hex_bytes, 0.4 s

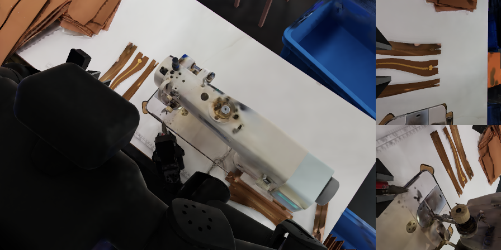R -69 1061 248, -17 58 80, 98 -1 21, 20. L -258 1000 411, 42 73 54, 79 0 -62, 36. Camera 1093, 0 97 26, 100 0 0

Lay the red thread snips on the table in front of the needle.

7A26A790594780D727F0C800800800800800800AA1
